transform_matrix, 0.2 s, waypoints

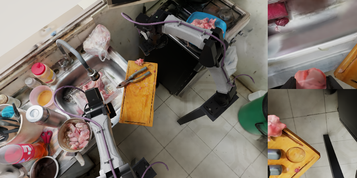R 438 -185 250, 4 -2 -100, -8 -100 2, 78. L 316 222 244, 16 -4 -99, -24 -97 0, 24. Camera 114 193 1064, 25 -19 -95, -63 -77 -1
right matrix: 0.996 -0.080 0.043 0.438 -0.079 -0.997 -0.020 -0.185 0.045 0.017 -0.999 0.250; gripper: 0.078
left matrix: 0.958 -0.240 0.155 0.316 -0.237 -0.971 -0.041 0.222 0.160 0.003 -0.987 0.244; gripper: 0.024

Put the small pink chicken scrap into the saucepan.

right matrix: 0.990 -0.092 0.108 0.458 -0.090 -0.996 -0.025 -0.135 0.110 0.015 -0.994 0.226
left matrix: 0.939 -0.138 0.316 0.326 -0.132 -0.990 -0.039 0.301 0.318 -0.006 -0.948 0.271; gripper: 0.000
